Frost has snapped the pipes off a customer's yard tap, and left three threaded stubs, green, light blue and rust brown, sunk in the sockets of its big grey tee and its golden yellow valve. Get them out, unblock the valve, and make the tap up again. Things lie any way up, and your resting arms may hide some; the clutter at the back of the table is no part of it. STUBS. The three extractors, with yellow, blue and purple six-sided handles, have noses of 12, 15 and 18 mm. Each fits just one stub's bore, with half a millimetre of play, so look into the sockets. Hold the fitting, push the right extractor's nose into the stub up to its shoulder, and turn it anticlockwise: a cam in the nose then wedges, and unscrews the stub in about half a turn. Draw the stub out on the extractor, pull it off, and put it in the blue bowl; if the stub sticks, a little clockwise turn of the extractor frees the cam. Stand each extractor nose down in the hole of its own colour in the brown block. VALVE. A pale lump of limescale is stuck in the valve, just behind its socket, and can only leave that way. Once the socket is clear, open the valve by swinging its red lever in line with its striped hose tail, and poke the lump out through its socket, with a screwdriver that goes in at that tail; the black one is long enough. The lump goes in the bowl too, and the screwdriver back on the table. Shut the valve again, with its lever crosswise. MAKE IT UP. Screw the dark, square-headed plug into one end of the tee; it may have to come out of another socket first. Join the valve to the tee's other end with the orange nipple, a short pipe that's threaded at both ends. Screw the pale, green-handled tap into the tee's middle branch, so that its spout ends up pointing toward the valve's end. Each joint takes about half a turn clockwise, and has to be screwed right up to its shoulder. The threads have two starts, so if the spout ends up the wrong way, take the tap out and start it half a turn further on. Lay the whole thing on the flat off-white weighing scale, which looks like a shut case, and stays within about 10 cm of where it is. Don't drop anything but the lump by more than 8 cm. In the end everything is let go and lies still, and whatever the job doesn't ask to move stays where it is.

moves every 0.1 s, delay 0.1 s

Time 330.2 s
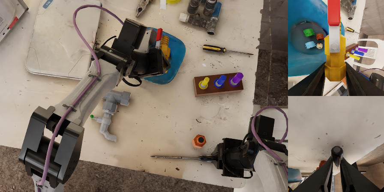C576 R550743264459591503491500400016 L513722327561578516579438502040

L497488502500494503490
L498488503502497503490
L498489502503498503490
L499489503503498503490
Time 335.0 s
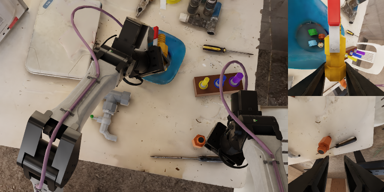C576 R547722269481598492583511446036 L512719328559579519580440505040

R494495513509470495500
R493496514508470496500
R493496515508471496500
R493496517508471496500
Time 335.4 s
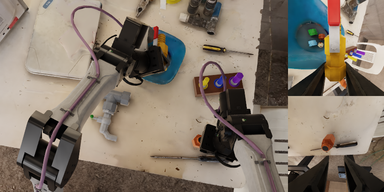C576 R544722269488599492596510472036 L512719328559579519580440505040

R493497517508472496500
R492497517508472496500
R492497517508473496500
R494497517507479497500
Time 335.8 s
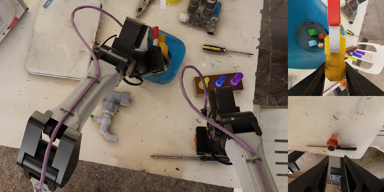C576 R542722271494600493600506499036 L512719328559579519580440505040

R494496517507480497500
R493496517507480497500
R492496516507481498500
R493496516506484498500
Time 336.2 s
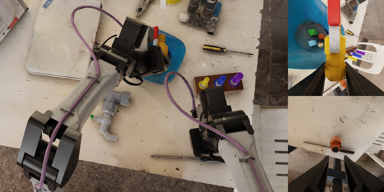C576 R540722272498600495598503519036 L512719328559579519580440505040

R495497515506487499500
R496497515505490499500
R496496514505494500500
R497496513504496500500
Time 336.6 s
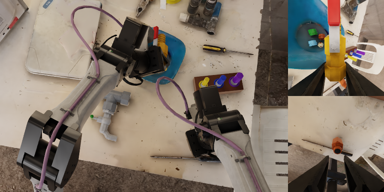C576 R539722273500600496595501530036 L512719328559579519580440505040

R497496512504497501500
R497496512504498501500
R497496512504498501500
R497497510504499501500
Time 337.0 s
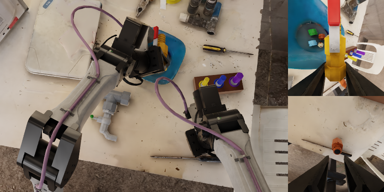C576 R539722274500600498595500532036 L512719328559579519580440505040

R498498507
R499500503
hold
hold
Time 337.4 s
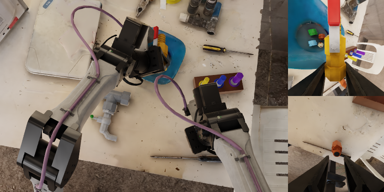C576 R538721276500600500595500532036 L512719328559579519580440505040

hold
hold
R501507499499503500515
R502514498499506500515
